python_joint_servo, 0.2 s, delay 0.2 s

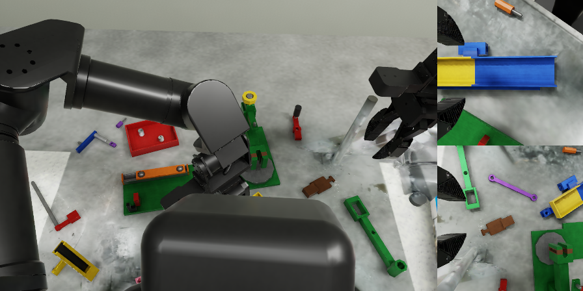R joints -91 -72 84 -106 -15 25 86, 441 -311 211, -4 25 -97, 99 16 0, 44. L joints -112 20 -118 -107 -30 -48 -41, 317 3 103, 0 -10 -100, 77 63 -6, 73. Camera -20 18 833, 59 2 -81, 4 -100 0
right.servo_j([-1.591, -1.251, 1.460, -1.855, -0.261, 0.443, 1.503])
right.gripper.move(0.044)
left.servo_j([-1.946, 0.345, -2.056, -1.867, -0.529, -0.839, -0.718])
left.gripper.move(0.073)

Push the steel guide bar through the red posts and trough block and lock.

right.gripper.move(0.045)
left.servo_j([-1.962, 0.369, -2.102, -1.856, -0.406, -0.674, -0.749])
left.gripper.move(0.074)
